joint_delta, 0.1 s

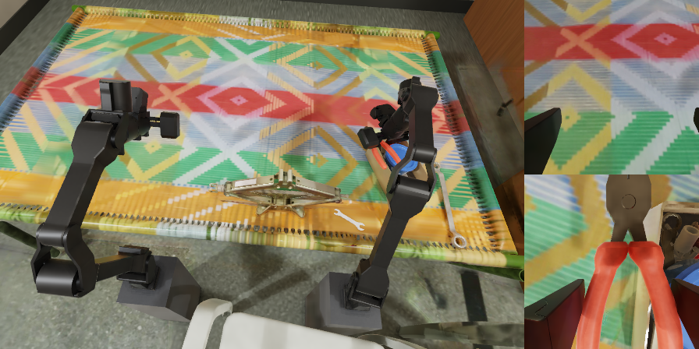R joints -11 127 125 -80 -6 -32, 453 -372 145, 15 7 -99, 37 -93 -1, 52. L joints -1 68 74 -44 -1 0, 348 298 300, 78 1 -62, 0 -100 -1, 86. Camera -160 -27 885, 53 3 -85, 9 -100 2

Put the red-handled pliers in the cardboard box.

R409532549478456477459
